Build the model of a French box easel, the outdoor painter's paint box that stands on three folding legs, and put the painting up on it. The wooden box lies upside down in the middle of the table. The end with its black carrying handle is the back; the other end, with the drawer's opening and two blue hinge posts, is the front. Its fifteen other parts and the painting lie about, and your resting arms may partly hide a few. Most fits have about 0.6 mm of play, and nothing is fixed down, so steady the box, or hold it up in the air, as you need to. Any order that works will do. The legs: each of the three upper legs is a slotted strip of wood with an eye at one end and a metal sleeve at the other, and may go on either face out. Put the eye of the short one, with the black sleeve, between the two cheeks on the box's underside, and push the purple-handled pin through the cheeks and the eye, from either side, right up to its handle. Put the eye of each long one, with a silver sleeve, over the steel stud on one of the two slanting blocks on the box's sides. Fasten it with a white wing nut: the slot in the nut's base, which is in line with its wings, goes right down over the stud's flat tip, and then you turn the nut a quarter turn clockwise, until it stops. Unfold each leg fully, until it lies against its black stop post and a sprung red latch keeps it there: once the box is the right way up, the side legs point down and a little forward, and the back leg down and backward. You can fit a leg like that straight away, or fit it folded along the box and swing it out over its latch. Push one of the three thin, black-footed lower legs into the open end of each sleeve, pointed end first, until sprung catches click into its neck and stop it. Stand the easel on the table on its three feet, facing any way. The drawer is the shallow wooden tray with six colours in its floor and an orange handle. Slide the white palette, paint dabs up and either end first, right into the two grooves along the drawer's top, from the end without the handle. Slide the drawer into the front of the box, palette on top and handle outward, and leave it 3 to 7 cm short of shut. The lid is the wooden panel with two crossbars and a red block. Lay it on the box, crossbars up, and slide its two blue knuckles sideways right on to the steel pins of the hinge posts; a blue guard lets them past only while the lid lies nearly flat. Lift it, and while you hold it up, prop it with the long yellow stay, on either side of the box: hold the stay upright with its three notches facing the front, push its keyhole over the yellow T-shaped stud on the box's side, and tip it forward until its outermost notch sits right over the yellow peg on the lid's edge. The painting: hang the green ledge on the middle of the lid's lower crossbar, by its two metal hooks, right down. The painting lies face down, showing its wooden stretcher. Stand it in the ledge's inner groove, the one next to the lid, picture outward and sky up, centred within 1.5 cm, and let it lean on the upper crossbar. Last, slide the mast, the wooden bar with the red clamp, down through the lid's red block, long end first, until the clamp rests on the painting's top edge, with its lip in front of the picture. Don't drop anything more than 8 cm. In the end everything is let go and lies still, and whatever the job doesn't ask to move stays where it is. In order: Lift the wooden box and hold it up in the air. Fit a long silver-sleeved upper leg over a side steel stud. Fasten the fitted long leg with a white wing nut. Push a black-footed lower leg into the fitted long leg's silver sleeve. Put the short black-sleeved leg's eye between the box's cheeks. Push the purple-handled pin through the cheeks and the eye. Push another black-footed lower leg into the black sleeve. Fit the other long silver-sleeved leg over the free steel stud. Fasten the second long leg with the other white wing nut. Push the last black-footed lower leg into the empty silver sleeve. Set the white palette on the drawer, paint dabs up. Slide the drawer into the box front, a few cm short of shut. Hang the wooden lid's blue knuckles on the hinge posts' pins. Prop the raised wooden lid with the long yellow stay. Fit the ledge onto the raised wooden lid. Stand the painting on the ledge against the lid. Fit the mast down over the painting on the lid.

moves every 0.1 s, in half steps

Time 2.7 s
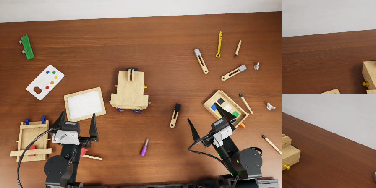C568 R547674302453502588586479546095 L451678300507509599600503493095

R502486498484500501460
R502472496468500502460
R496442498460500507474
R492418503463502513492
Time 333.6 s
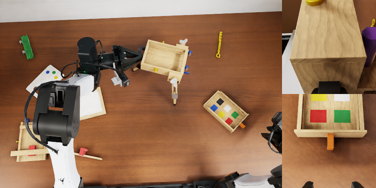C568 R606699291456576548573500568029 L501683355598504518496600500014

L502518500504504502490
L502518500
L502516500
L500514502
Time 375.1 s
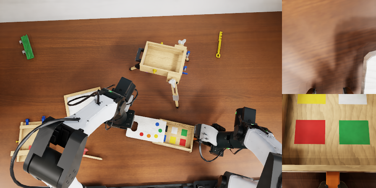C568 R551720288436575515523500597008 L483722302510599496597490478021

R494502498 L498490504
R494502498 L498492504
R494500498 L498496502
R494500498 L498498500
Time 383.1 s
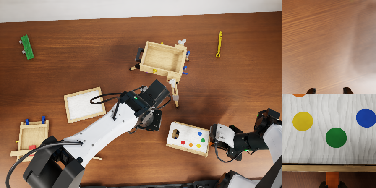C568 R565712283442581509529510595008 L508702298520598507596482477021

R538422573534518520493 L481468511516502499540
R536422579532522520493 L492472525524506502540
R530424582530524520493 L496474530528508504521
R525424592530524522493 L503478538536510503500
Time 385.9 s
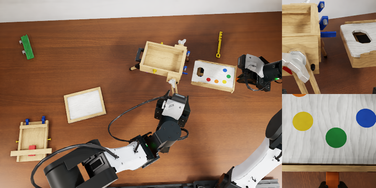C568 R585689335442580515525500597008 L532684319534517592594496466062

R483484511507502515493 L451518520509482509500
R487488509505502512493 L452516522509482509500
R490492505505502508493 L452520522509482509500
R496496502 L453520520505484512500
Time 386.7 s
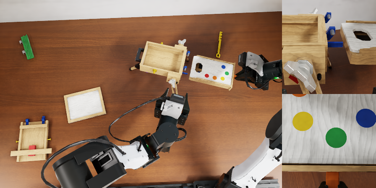C568 R583687337438576518525498597008 L530683320531510595595495469062

L457520513499488512500
L467514511499490510500
R502502496 L482506503500494506500
R500502496 L492500501
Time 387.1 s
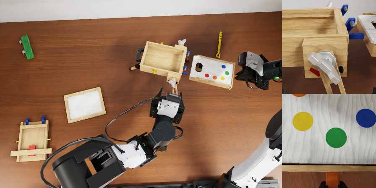C568 R583687337438576518525498597008 L526686322526512596597500474062

R500502496 L494500500
hold
hold
L502496500
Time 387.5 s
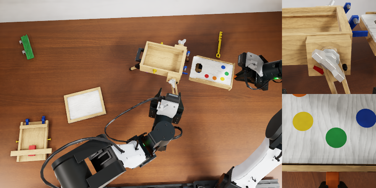C568 R583687336438576518525498597008 L526686322525512596597501474062

L502496500
L502496500
L502496500
hold
L502496500
L502496500
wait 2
L502496500
hold
L504496522500498498500
L507496540
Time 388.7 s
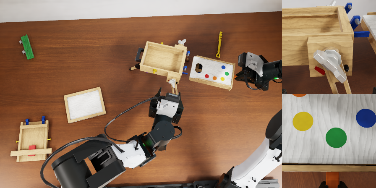C568 R583687336438576518526498597008 L525685323524512596597500476062

L509496541
L517506537
L523516532496504502500
L522516524496504502500
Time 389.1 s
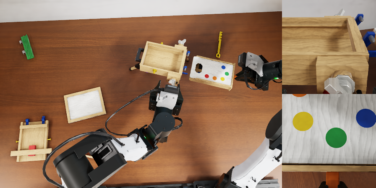C568 R583687336438576518526498597008 L525684329522511597598499478062

L520514525
L520514523498506502500
L520516525498506502500
L519514519498506502500
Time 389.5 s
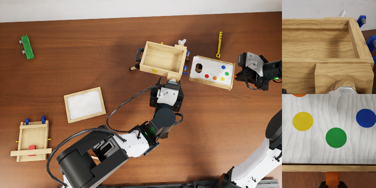C568 R583687336438576518526498597008 L526685332522511597598499478062

L519512517498506502500
L519512519
L520514523
L520516523498504504500
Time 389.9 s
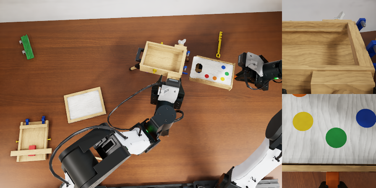C568 R583687336438576518526498597008 L526685334522511597597498478062

L517514517498504504500
L515514511496504504500
L515514507496504504500
L513512507
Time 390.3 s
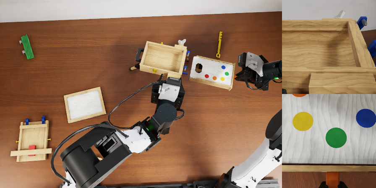C568 R583687336438576518526498597008 L527685335522511597598499478062

L513508507
L515510507
L510510503
L506510502
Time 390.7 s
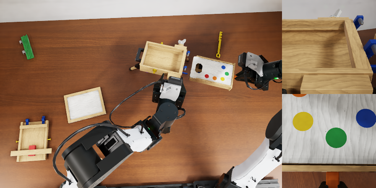C568 R583687336438576518526498597008 L528686336523512596597499477062

L504504500
L502502500
hold
L500500500500500500460
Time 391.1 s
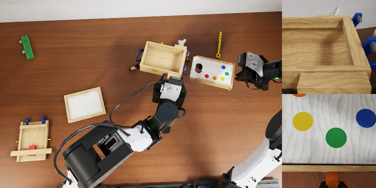C568 R583687336438576518526498597008 L529686336524513596597499476053

L500500500500500500460
L500500500500500500460
L498500500500500500460
L498500500500500500460
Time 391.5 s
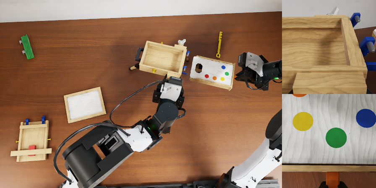C568 R583687336438576518526498597008 L529686336524513596597499476044

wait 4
R492500503
R486498505498498500493
R484498503
R482498505
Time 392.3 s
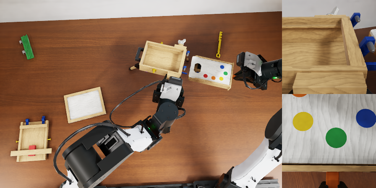C568 R582687337438577518525498597008 L529686336524513596597499476044

R483498507
R486498507
R485498509498500498493
R485498509
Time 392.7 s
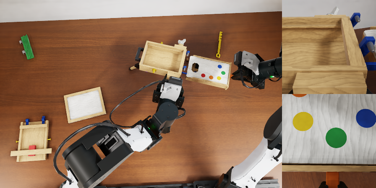C568 R580687337438577517525499597008 L529686336524513596597499476044

R487498509
R492496507
R496496504
R498496504
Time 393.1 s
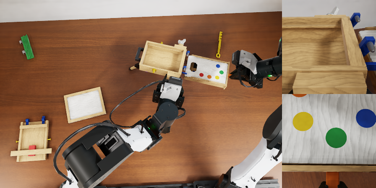C568 R579687338438577516525500597008 L529686336524513596597499476044

R498496504
R498496504
R498496504
R498496504
R500496504
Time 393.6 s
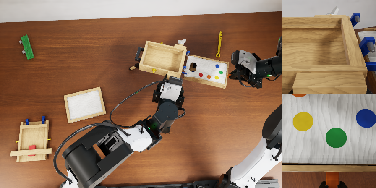C568 R578687338438577516525500597008 L529686336524513596597499476044

R500496504
R502496504
R502496504
R500496504
R500498502
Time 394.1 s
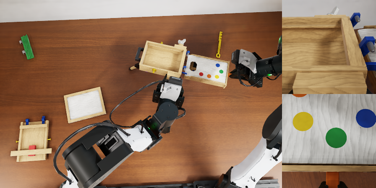C568 R579687338439577516525499597008 L529686336524513596597499476044

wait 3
R502502500
R504502502
R500502502
R494502502
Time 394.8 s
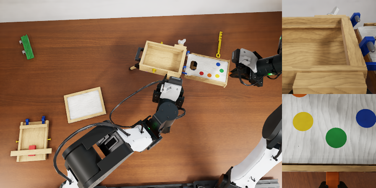C568 R579686339439577517525498597008 L529686336524513596597499476044

R490506501
R488506501
R488506501
R488506499
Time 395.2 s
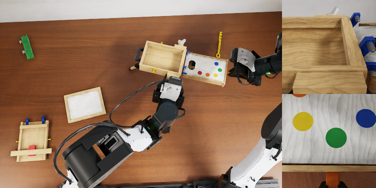C568 R577686340439577517524498597008 L529686336524513596597499476044

R488506499
R488506497
R488506495
R490506495
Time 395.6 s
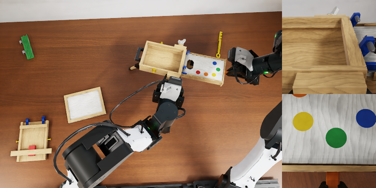C568 R576686340439578517524498597008 L529686336524513596597499476044

R489506493
R489508493
R489508493
R491508493
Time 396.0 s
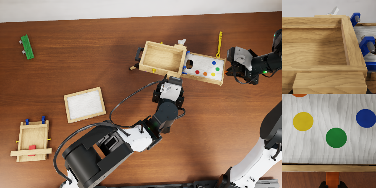C568 R575686341440578517524498597008 L528686336524513596597499476044

R491508493496502504493
R491508493496502504493
R493508492496502504493
R493508492496502504493
R496504494
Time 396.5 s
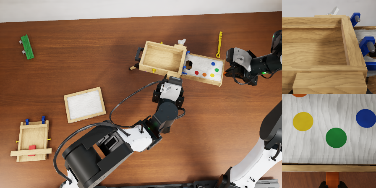C568 R575687340439578516525500597008 L528686336524513596597499476044

R496502496
hold
hold
hold
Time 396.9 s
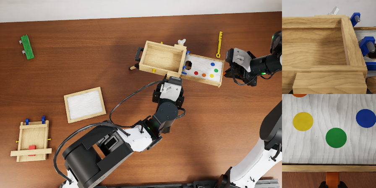C568 R574687340439577516525500597008 L528686336524513596597499476044

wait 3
R498500500
R496498500
R492500501
R488500503
R486500503
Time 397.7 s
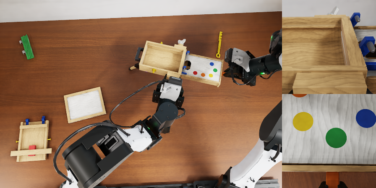C568 R573687340439577517525499597008 L528686336524513596597499476044

R486500503
R486500503
R484500503
R484500503
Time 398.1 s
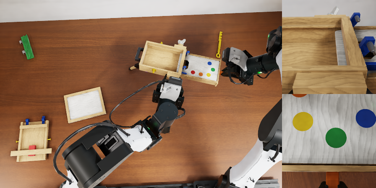C568 R571687341439577516525499597008 L528686336524513596597499476044

R484500503
R488500501
R494500500
hold
